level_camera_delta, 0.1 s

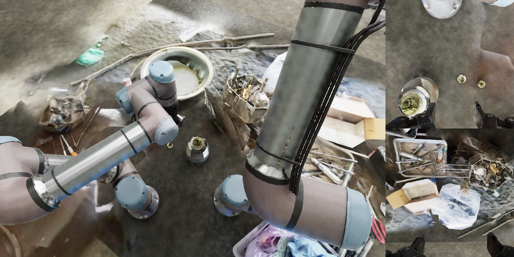R 413 328 467, 26 88 40, -82 -2 57, 87. L -107 780 459, 0 100 -1, -82 0 57, 55. Camera 1037, -2 87 48, 100 2 0

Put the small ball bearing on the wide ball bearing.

R500500500500500500501 L502516505500500500499
